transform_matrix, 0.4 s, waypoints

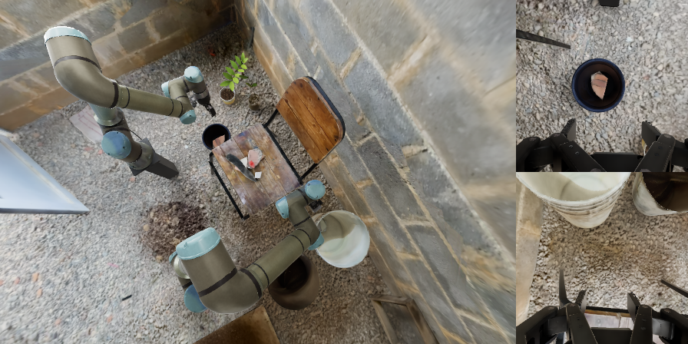R 603 -283 485, -4 -1 -100, -100 -6 4, 57. L 464 429 419, -3 -7 -100, -9 99 -7, 86. Camera 387 -241 1620, 10 16 -98, 84 -54 -1
right matrix: 0.060 -0.997 -0.038 0.603 -0.998 -0.059 -0.013 -0.283 0.011 0.039 -0.999 0.485; gripper: 0.057
left matrix: -0.995 -0.090 -0.030 0.464 -0.088 0.994 -0.072 0.429 0.037 -0.069 -0.997 0.419; gripper: 0.086

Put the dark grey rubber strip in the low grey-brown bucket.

right matrix: 0.079 -0.997 -0.015 0.537 -0.997 -0.079 -0.014 -0.082 0.012 0.017 -1.000 0.517; gripper: 0.058
left matrix: -0.995 -0.092 -0.031 0.464 -0.089 0.993 -0.071 0.429 0.037 -0.068 -0.997 0.419; gripper: 0.087
